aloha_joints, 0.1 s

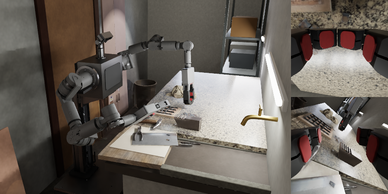R joints 138 -60 79 78 107 -82 84, 482 -164 147, 20 97 -16, 78 -6 63, 106. L joints 160 -93 -74 -18 -27 -86 7, 599 225 29, 13 -16 -98, 14 98 -15, 0. Camera 936 -1679 798, -32 88 -34, 94 34 0
[2.792, -1.627, -1.284, -0.307, -0.464, -1.499, 0.116, 0.00, 2.405, -1.054, 1.378, 1.364, 1.870, -1.428, 1.472, 1.00]

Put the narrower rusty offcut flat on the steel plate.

[2.792, -1.627, -1.284, -0.307, -0.464, -1.499, 0.116, 0.00, 2.388, -1.066, 1.381, 1.396, 1.871, -1.417, 1.461, 1.00]
